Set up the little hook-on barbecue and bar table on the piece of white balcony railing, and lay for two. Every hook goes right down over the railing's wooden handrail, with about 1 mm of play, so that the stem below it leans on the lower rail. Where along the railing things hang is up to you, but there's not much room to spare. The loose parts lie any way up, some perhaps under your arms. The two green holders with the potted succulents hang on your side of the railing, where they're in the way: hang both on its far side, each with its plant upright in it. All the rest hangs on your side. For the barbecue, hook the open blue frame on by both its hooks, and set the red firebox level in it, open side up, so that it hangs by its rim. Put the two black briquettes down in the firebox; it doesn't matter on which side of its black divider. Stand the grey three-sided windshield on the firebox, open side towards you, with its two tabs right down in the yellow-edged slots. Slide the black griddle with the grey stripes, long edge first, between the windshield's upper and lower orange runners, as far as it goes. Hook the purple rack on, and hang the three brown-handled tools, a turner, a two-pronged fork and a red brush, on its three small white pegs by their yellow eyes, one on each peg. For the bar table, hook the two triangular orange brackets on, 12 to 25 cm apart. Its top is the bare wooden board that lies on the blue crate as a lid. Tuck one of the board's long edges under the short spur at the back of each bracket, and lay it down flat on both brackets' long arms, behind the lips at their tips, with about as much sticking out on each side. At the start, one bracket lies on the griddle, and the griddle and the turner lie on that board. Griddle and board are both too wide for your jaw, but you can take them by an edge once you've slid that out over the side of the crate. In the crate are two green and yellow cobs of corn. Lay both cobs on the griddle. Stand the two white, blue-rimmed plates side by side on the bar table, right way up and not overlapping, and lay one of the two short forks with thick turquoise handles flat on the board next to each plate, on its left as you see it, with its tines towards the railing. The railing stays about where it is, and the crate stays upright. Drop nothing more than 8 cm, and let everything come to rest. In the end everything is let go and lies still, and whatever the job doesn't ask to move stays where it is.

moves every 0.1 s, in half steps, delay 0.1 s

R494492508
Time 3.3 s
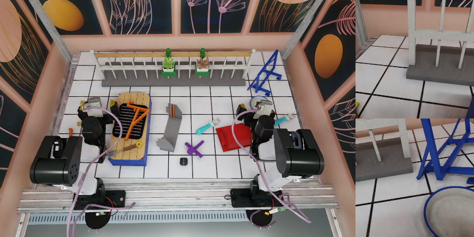C561 R586717383510525596599509488094 L420707382483513598599500517093

R486484518497504501500
R465470531497502501500
R444448545
R459446539506504501500
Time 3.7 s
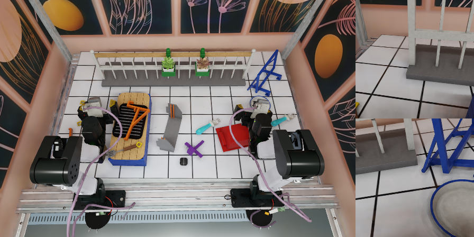C561 R582718384508530595599508489094 L420707382483513598599500517093

R459456535504506500500
R457464534500506500500
R436456543503502499500
R455460537
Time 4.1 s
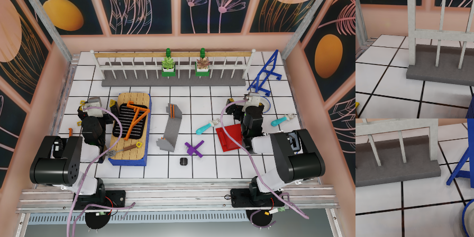C561 R572714389506530595599507492094 L420707382483513598599500517093

R456470535503504499500
R452484535497506496500
R432480543496502495500
R447478535
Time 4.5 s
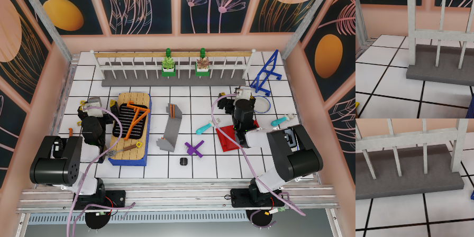C561 R565711393504529596600506494094 L420707382483513598599500517093

R450476534500504496500
R447480535498504495500
R428476541497502494500
R443476535
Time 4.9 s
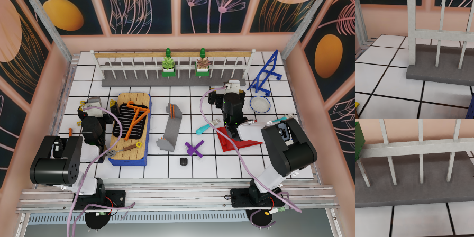C561 R553708399502531595600503497094 L420707382483513598599500517093

R444476533500504496500
R449484532498506495500
R442484532498504495500
R448482529
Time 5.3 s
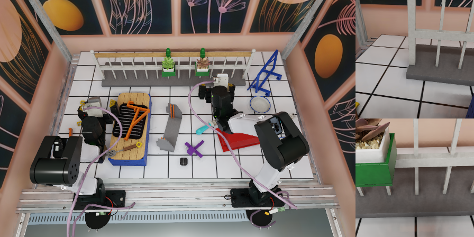C561 R542706404501531595600500499094 L420707382483513598599500517093

R468484521
R474484518503504499500
R477484517
R473482517504502502500
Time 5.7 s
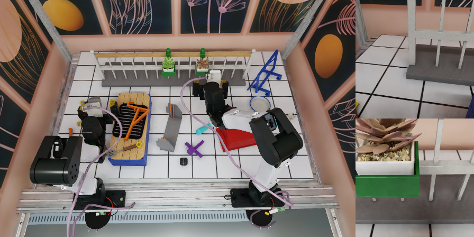C561 R537705407500532595600498500094 L420707382483513598599500517093

R473478517505502503500
R475480516505502503500
R476480515505502503500
R476480515505502503500
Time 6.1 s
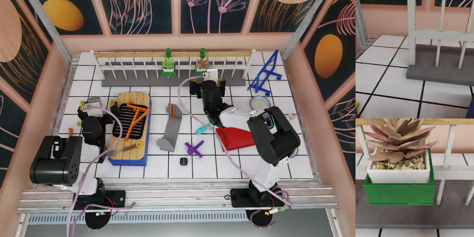C561 R534704408499531595600498501094 L420707382483513598599500517093

R476480515504502505500
R482482513504502505500
R487484511
R488486510
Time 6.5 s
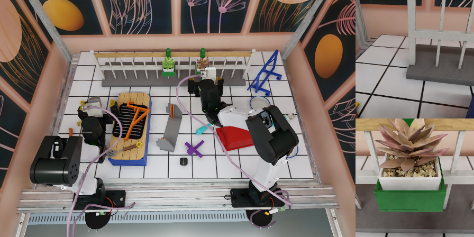C561 R532703409498530595600499502094 L420707382483513598599500517093

R488488510
R488488510
R489486508
R492488507
R498492504
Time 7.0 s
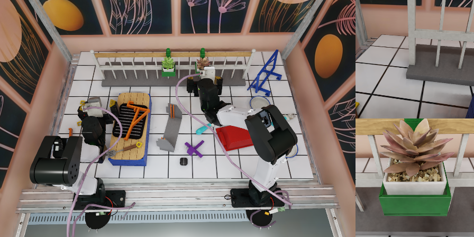C561 R531702410498530595600500502094 L420707382483513598599500517093

hold
hold
hold
hold
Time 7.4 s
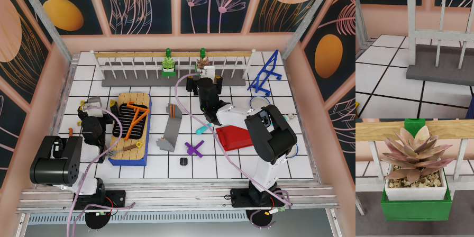C561 R531701410499529596600501501094 L420707382483513598599500517093

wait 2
R501502514
R503504529500496500500
R502508547
R501510553498494499500
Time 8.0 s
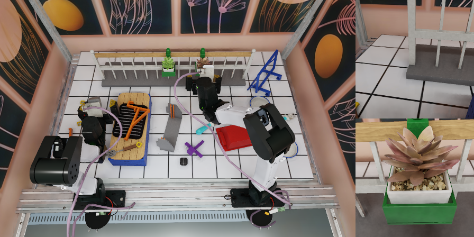C561 R530702412499529596600501501094 L420707382483513598599500517093

R501506548500494500500
R500506538500494500500
R499506531501494498500
R498506529501494498500
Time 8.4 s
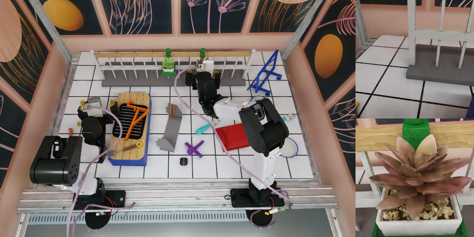C561 R530703419499529596600502500094 L420707382483513598599500517093

R502506526
R502502522
R501502519502496496500
R499504518
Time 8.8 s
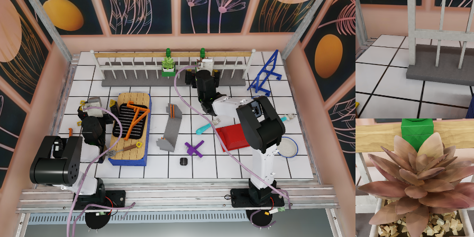C561 R530705422499529596600502500094 L420707382483513598599500517093

R499508518
R500506516
R502500513
R503492511
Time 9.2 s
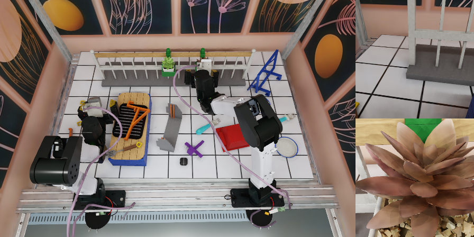C561 R529707424500530595600501500094 L420707382483513598599500517093

R504490509
R504490509
R504490509
R502490508
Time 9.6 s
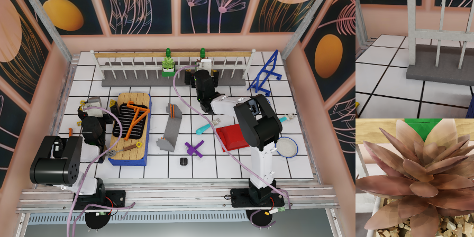C561 R529707424500531595600501500094 L420707382483513598599500517093

R499490506
R495492504
R495494502
hold
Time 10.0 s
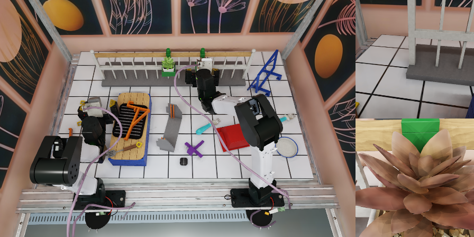C561 R530706425498529596600500502094 L420707382483513598599500517093

hold
hold
hold
R500502500498500499460
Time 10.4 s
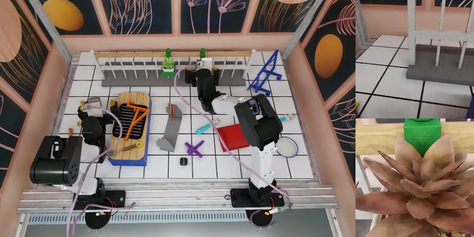C561 R529706425498528596600501502094 L420707382483513598599500517093

R500502500498500499460
R500502500498502499472
R500502500498500499487
R500502500498502499487
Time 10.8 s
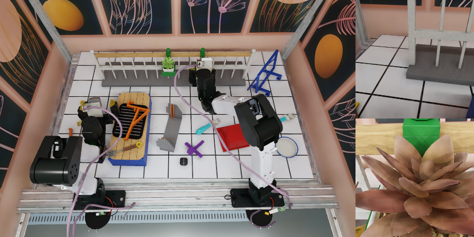C561 R529706425498528596600501502060 L420707382483513598599500517093

R503502499498502499487
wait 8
R503480499504502502490
R503458499509502505490
R503444499512502507490
R505430498516502509490
R505422498519502510490
R505412496521502511490
R503400495525502513490
R505390496526502514490
R506386497528502515490
R506384497530502516490
R505384496530502516490
R503384495530502516490
R505384496530502516490
R506384497530502516490
R506384497530502516490
R505384496530502516490
R505388496530502516490
R506398497526502514490
R506442497516502509490
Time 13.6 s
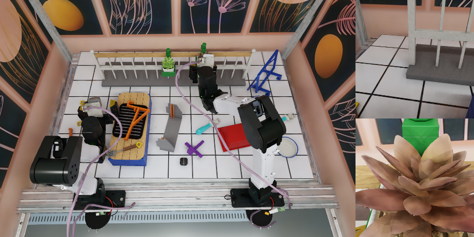C561 R529695425497520598600505502060 L420707382483513598599500517093

hold
R501514503
R502514501
R502512501
R501512503
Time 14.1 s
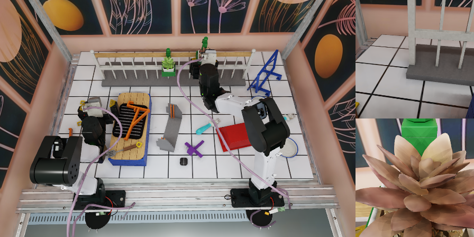C561 R529689425496515599600508503060 L420707382483513598599500517093

R501512503
R501512503
R501512503
R501512503
R501512503
R501512503
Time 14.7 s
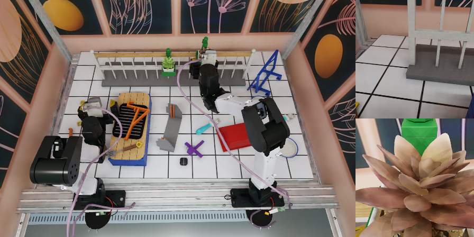C561 R529689425497515599600508502060 L420707382483513598599500517093

R499512502
R497512501
R497510501
R496518495488498493490 L513496500496508503460
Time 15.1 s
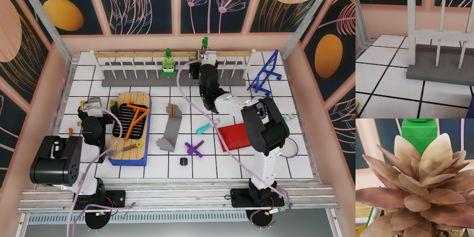C561 R529689425497514599600508502060 L420707382483513598599500517093

R493524487479498489490 L527494501491516504460
R486524467470492484490 L547476500489526508460
R480524448463486480490 L561454501490534510480
R474506422463478480490 L575444499490540510490
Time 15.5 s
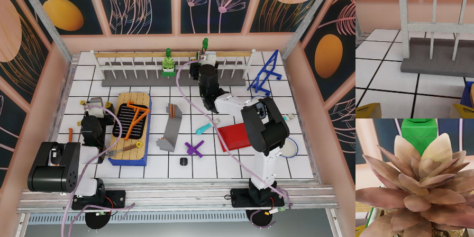C561 R530692424498518598600505501060 L423706381489517598599502511040

R470482400468470483490 L580450495485542510500
R472484403474468486490 L566472490481536510500
R476500401474464486490 L560482489479536509500
R475518398475460484490 L558482488481534510500
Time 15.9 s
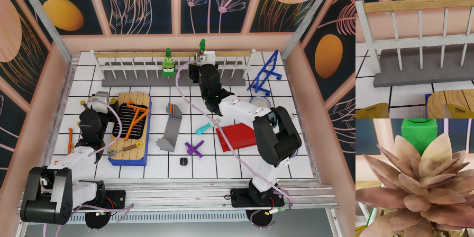C561 R527684414491523597600503509060 L433697381506520598600505492035

R472526387475456484490 L563470488484536509500
R474526409478464486490 L550468491490528506500
R472514408482462488490 L548462487493528505500
R472512403482460488490 L548462483491530504500
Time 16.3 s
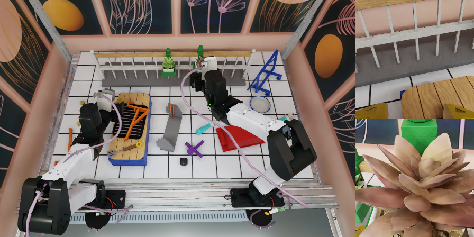C561 R526681403479525595598501521060 L440695380519529594597507478035

R475516387478456486490 L556452480493536505500
R476516405480462487490 L544452485498530504500
R472516403482460488490 L551450477496532503500
R471526398482454488490 L556450471494538503500
